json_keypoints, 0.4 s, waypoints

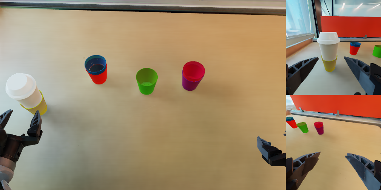R 350 -312 143, 77 20 -60, 25 -97 -1, 79. L 413 422 119, 98 -2 -21, -2 -100 0, 78. Camera 102 48 813, 49 2 -87, 3 -100 0
{"right": {"points": [257.2, -336.5, 215.1, 337.5, -264.4, 142.9, 361.9, -360.1, 142.2]}, "left": {"points": [295.9, 424.6, 143.9, 412.3, 373.3, 119.0, 414.3, 471.1, 119.1]}}

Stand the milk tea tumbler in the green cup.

{"left": {"points": [295.2, 432.9, 145.0, 412.0, 381.9, 120.3, 413.3, 480.7, 120.3]}}
